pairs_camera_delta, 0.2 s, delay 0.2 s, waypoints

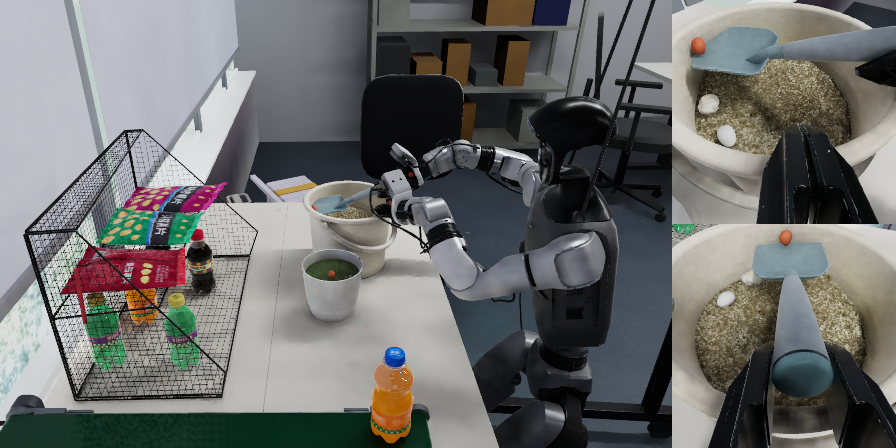R 107 -77 1334, -88 47 0, -27 -51 82, 24. L 97 -31 1250, -50 -3 86, 84 -27 48, 0. Camera 746, 0 -88 -47

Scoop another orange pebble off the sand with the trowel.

R: position x=+14 y=-14 z=-10 rotation rx=-9.0 ry=-6.8 rz=+14.2 grip=-24 | L: position x=+1 y=+13 z=+4 rotation rx=-2.5 ry=+0.7 rz=-1.2
